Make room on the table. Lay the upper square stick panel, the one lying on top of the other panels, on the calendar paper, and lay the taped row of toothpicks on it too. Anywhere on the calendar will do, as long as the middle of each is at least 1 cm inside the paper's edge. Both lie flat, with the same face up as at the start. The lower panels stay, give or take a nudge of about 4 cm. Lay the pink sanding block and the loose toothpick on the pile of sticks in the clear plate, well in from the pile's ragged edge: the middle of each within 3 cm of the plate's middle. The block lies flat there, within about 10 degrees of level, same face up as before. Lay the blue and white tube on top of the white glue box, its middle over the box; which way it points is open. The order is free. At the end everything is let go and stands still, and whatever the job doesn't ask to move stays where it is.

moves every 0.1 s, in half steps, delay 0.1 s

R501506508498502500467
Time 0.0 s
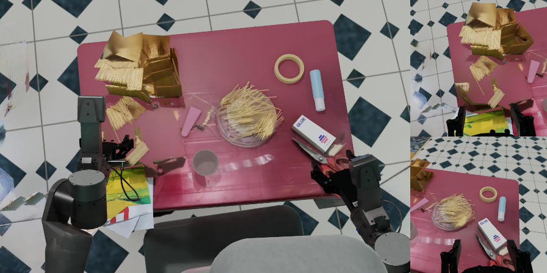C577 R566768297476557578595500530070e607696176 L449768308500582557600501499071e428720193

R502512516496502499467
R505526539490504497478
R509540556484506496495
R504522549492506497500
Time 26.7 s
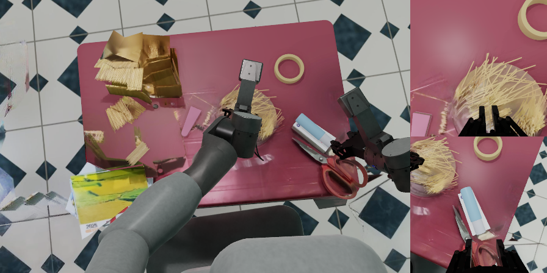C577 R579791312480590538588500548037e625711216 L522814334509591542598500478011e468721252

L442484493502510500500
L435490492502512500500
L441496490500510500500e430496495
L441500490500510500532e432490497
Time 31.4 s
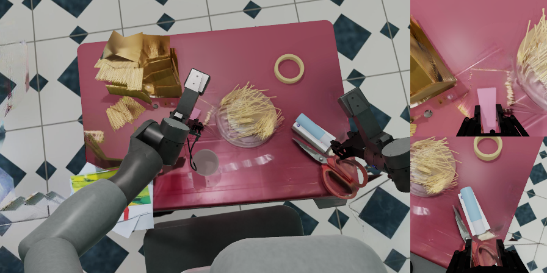C577 R579791312480590538588500548037e625711216 L491818331518590540591501458023e437718248

L520476501
L536472503
L562476502
L572482501500502498490
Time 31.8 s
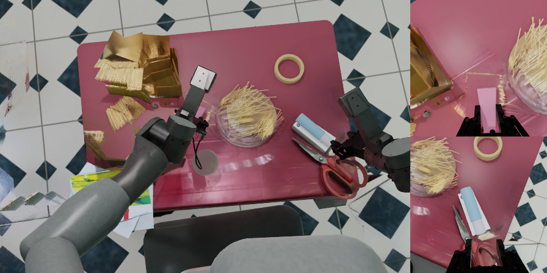C577 R579791312480590538588500548037e625711216 L497813331517590540591501459023e440719249

L565490498
L561494500500502498490
L566496500500504500490
L573496499
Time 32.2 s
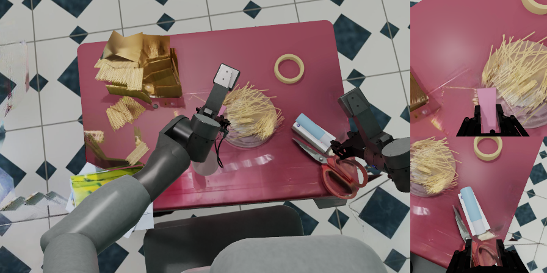C577 R579791312480590538588500548037e625711216 L509811331519590540590501457023e447720251

L568498501
L559500499
L548500500498502500490
L540500501
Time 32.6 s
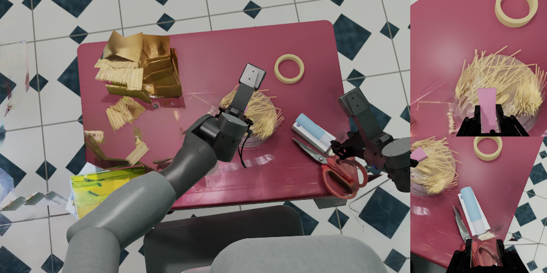C577 R579791312480590538588500548037e625711216 L523811331519590539590500456023e457720253

L520502503
L516506500
L516508500
L520506499
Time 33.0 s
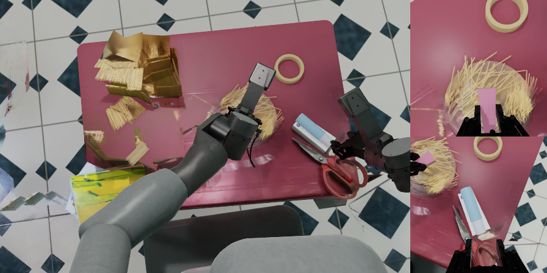C577 R579791312480590538588500548037e625711216 L527812332519590539590500455023e462720255

L516506500
L512506502
L510504501500502500490
L506502501
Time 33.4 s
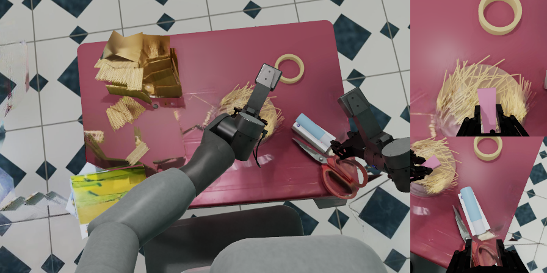C577 R579791312480590538588500548037e625711216 L530813332520590539589500455023e465719255

L502504500
L504508499
L504510499
L502506498e499494510
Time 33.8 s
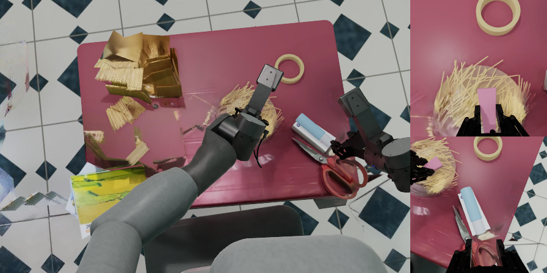C577 R579791312480590538588500548037e625711216 L531814332520590539589500455023e466719256

Le495494509
L496500503
hold
hold
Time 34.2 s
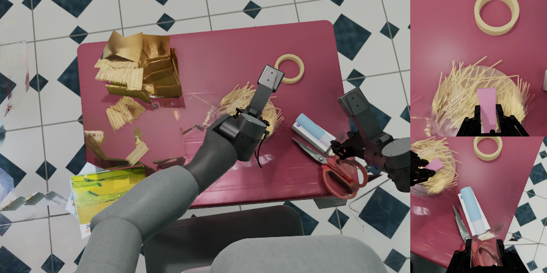C577 R579791312480590538588500548037e625711216 L531814332520590539589500454023e466718257

hold
hold
hold
hold
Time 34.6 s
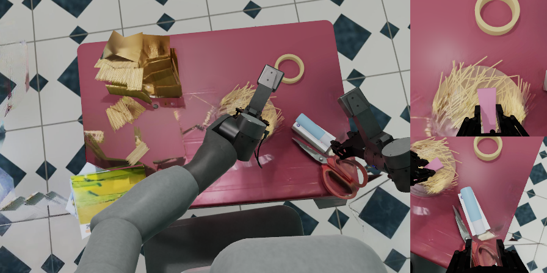C577 R579791312480590538588500548037e625711216 L531814332520590539589500455023e466718257

L500500500500500500514
L500500500500500500513
L500498500500500500509
hold
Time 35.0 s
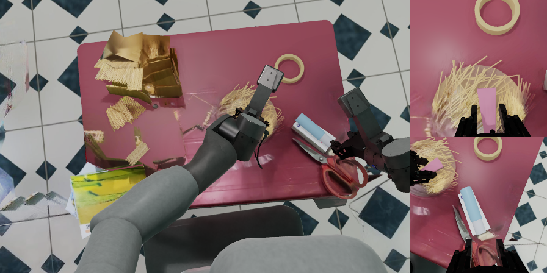C577 R579791312480590538588500548037e625711216 L531814332520590539589500455034e466718257

hold
hold
L500492500
L498484500
L480478499500502500500
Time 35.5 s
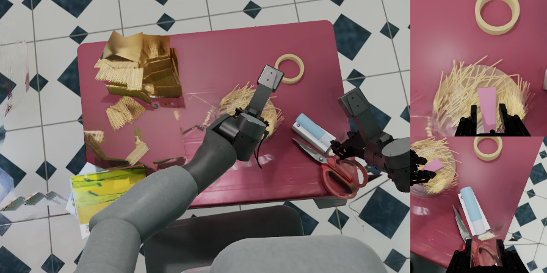C577 R579791312480590538588500548037e625711216 L531813332520590539589500454035e465718257

L464474497500504500500
L442482497502506500500
L434488496502506498500
L436494494500506500500
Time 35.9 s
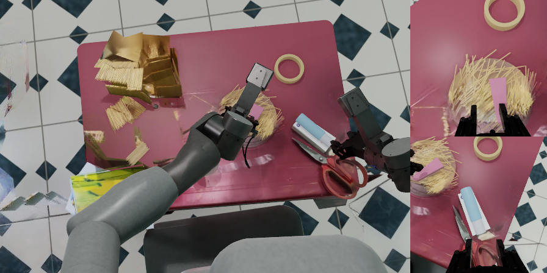C577 R579791312480590538588500548037e625711216 L522809331521590539588500452035e455718256

L438496494500506500507
L434496494500508500507
L426498495500508502505
L426500493500506502500
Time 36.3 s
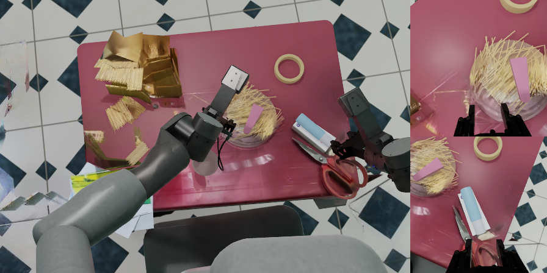C577 R579791312480590538588500548037e625711216 L507809329523590537585500447041e440716253

L429500491500506500500
L431500489500508500500
L430500483502508502500
L430502477502508502500
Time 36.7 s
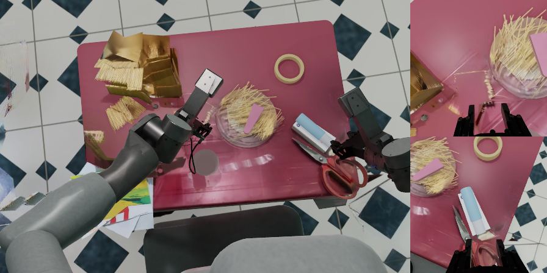C577 R579791312480590538588500548037e625711216 L493809327525590536582500443041e428712250

L435506474500508500500
L435506472500506500500
L433506469500506502500
L436508466498508502500
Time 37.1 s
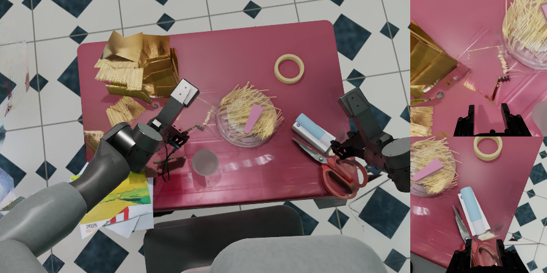C577 R579791312480590538588500548037e625711216 L482810322526590535579500439041e419708246

L438508464498508500500
L439506470500506500500
L445506473500506502500
L462506479
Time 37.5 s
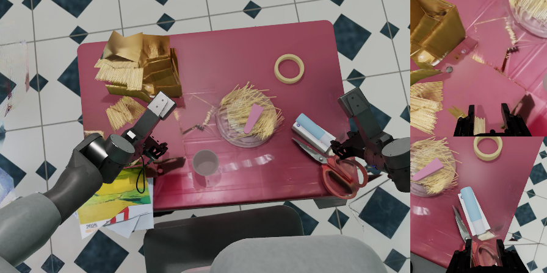C577 R579791312480590538588500548037e625711216 L469811316528590532576500435041e411704241

L470506482e486496480
L476506485500504500500e488498480
L478508485
L481506490
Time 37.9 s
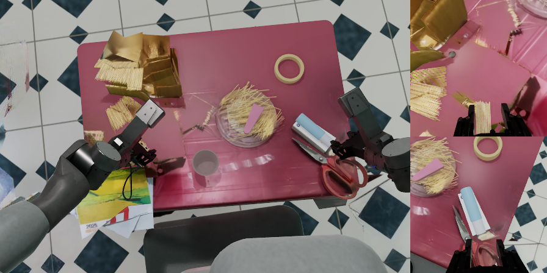C577 R579791312480590538588500548037e625711216 L463812312528591532574500433041e408702238

L483506492
L487506492500502500500
L489504493
L489506493
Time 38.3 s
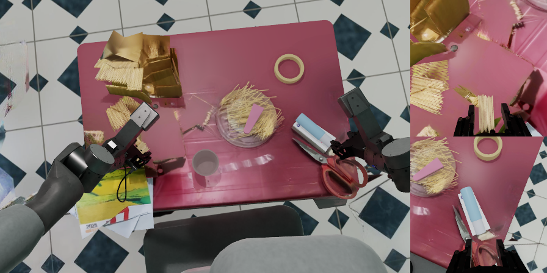C577 R579791312480590538588500548037e625711216 L461813311529590532574500432041e407701237

L491508493
L491508493
L493506493
L495504495
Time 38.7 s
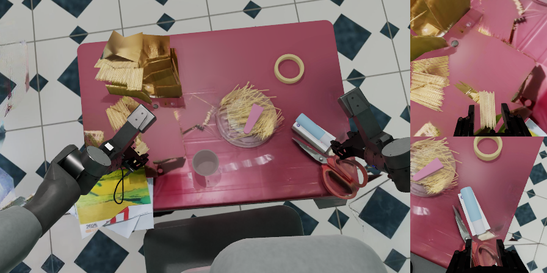C577 R579791312480590538588500548037e625711216 L459814310529590532574500432041e407701236

L499504496
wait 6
L502504502
L504508502500502500500
L504506502
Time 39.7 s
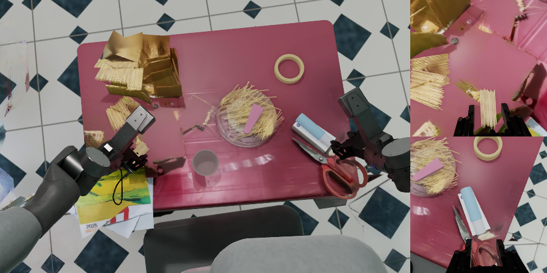C577 R579791312480590538588500548037e625711216 L459815310529591531573500432041e407701237

L501506504
L503506506
L503508504
L503506504
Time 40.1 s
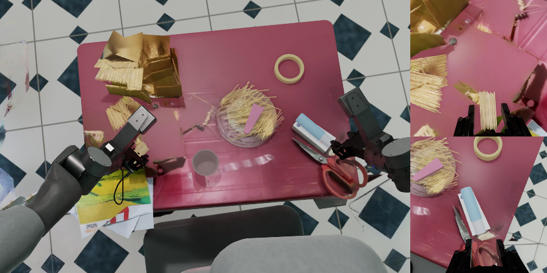C577 R579791312480590538588500548037e625711216 L459816310529591531573500432041e408702237

L502506502
L502506500
L502506500
L500506500
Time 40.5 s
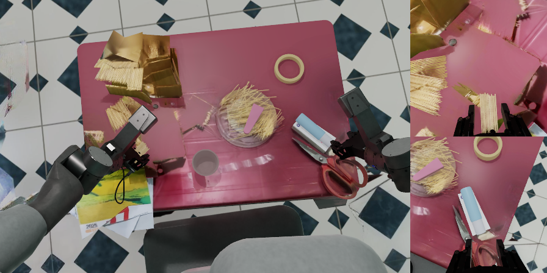C577 R579791312480590538588500548037e625711216 L459818311529591531573500432041e409703238

L502504500
L500504500
L502504500
L500500500
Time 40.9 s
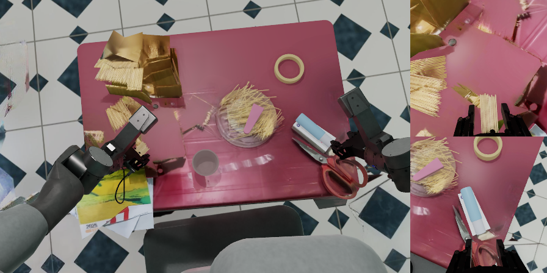C577 R579791312480590538588500548037e625711216 L459818311529590532573500432041e409703238

L500500500
hold
hold
L500500500500500500475
L500502500500500500475
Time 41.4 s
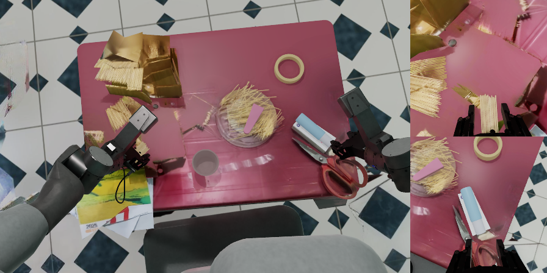C577 R579791312480590538588500548037e625711216 L459818311529590531573500432033e410703238

L500502500500500500484
L500500500500500500494
L500500500500500500494
L500500500500500500494
L500500500500500500504
hold
L500494500
L500488498
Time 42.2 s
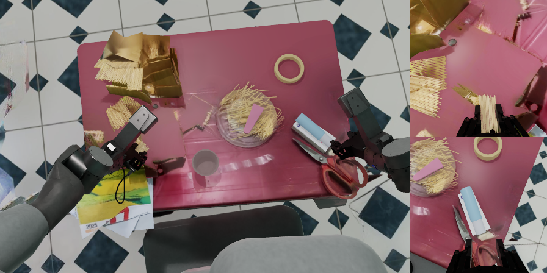C577 R579791312480590538588500548037e625711216 L459818311529590531573500432023e409703238

L500478486
L499472476
L502478452
L502484434
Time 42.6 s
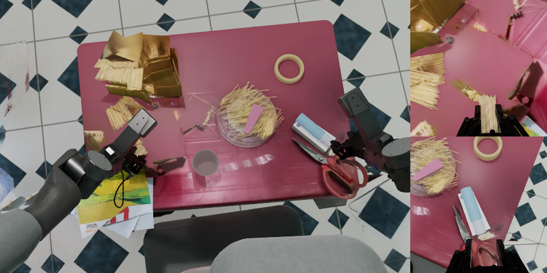C577 R579791312480590538588500548037e625711216 L459815307529590532573501432023e406701235

L503492446500498498500
L502500452
L502502454
L502504454
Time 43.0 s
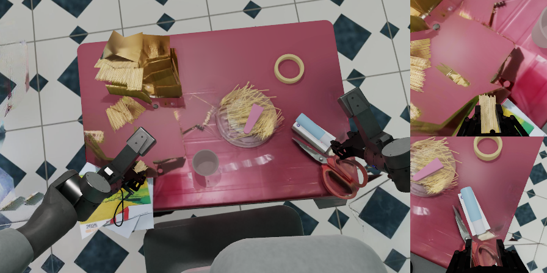C577 R579791312480590538588500548037e625711216 L459814295529590532574500432023e403698228

L503504462
L501502478
L500504484
L500506486
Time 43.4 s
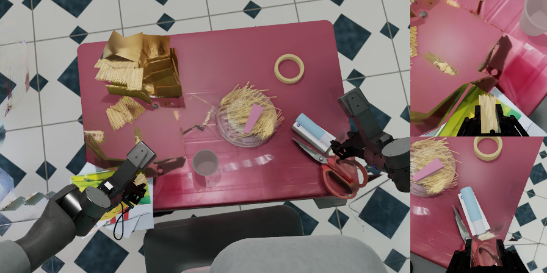C577 R579791312480590538588500548037e625711216 L460814290529590532574500432023e401698226

L500508484
L500506486
L499504490
L499504490
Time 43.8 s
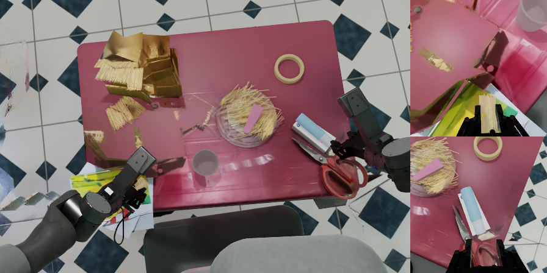C577 R579791312480590538588500548037e625711216 L460816287529590532574500432023e401698225

L499506494
L499508496
L500508498500498500500
L502504498
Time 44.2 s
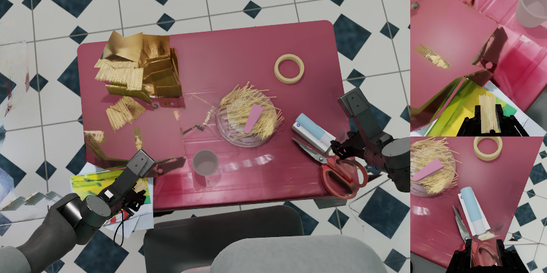C577 R579791312480590538588500548037e625711216 L459817286529590532574500433023e402698224

hold
hold
hold
L500498502500500500516
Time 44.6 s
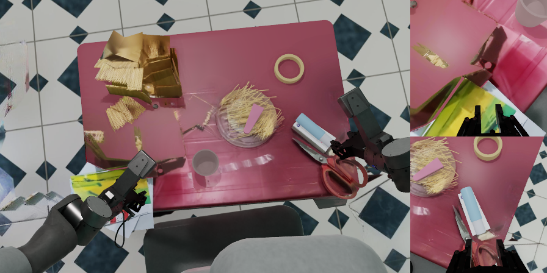C577 R579791312480590538588500548037e625711216 L460817286529590532574500433023e402699224

L500496502500500500516
L500498502500500500511
hold
hold
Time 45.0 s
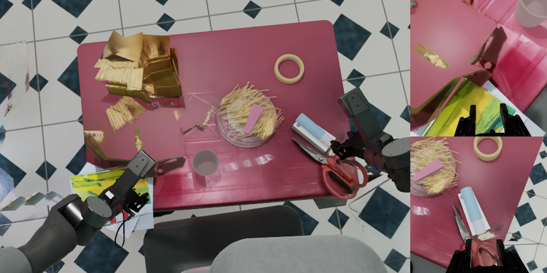C577 R579791312480590538588500548037e625711216 L460817286529590532574500433037e402698224

hold
L500490502
L500482502
L496474514500490500500
L493472525498484502500
